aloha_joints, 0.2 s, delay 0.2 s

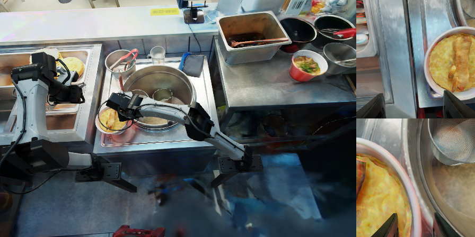R joints 68 144 135 -52 15 50, 263 200 170, 41 33 -85, 30 -93 -22, 33. L joints 11 77 86 -84 3 13, 255 377 324, 26 -1 -96, -5 -100 -1, 53. Camera -188 -34 968, 46 -2 -89, -6 -100 -1
[0.185, 1.349, 1.505, -1.462, 0.058, 0.228, 0.54, 1.188, 2.519, 2.356, -0.913, 0.256, 0.869, 0.34]

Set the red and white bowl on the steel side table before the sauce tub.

[0.185, 1.349, 1.505, -1.462, 0.058, 0.228, 0.55, 1.188, 2.515, 2.341, -0.906, 0.255, 0.868, 0.32]
